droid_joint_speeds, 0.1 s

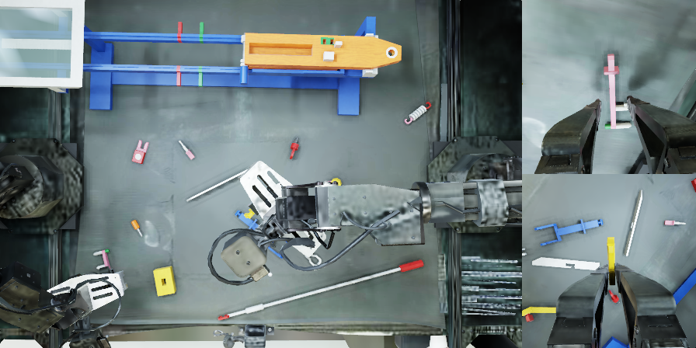R joints 2 4 2 5 62 -40, -36 -14 201, -9 36 -93, 75 63 17, 5. L joints -52 -6 48 0 46 23, -190 317 28, -2 0 -100, -25 97 0, 26. Camera 10 -13 839, 2 0 -100, 0 -100 0

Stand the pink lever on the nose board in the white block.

[0.00, 0.00, 0.00, 0.00, 0.00, 0.00, 1.00, -0.02, 0.09, 0.02, 0.00, -0.11, -0.02, 0.57]
